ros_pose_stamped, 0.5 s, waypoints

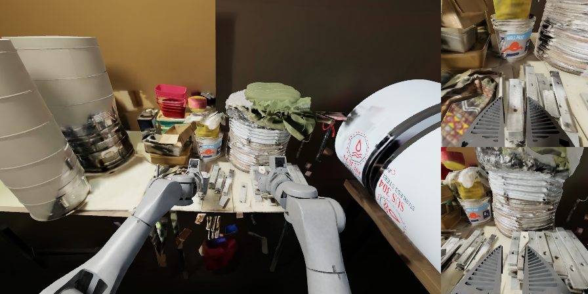R 626 -152 176, 87 3 -49, 3 -100 0, 42. L 694 121 72, 78 -5 -62, -7 -100 0, 45. Base. Camera 52 27 670, 84 0 -54, 1 -100 1
right_pose: {position: {x: 0.6263, y: -0.1516, z: 0.1758}, orientation: {x: -0.864, y: -0.010, z: -0.504, w: 0.009}}
right_gripper: {position: 0.0423}
left_pose: {position: {x: 0.6941, y: 0.1205, z: 0.0723}, orientation: {x: 0.899, y: -0.033, z: 0.436, w: 0.014}}
left_gripper: {position: 0.0452}
base: {forward: 0.0000, left: 0.0000, turn_left: 0.000}

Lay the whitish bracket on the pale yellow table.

right_pose: {position: {x: 0.6263, y: -0.1511, z: 0.1759}, orientation: {x: -0.864, y: -0.011, z: -0.504, w: 0.009}}
right_gripper: {position: 0.0442}
left_pose: {position: {x: 0.6985, y: 0.1221, z: 0.0581}, orientation: {x: 0.899, y: -0.033, z: 0.436, w: 0.015}}
left_gripper: {position: 0.0464}
base: {forward: -0.0002, left: 0.0001, turn_left: 0.000}
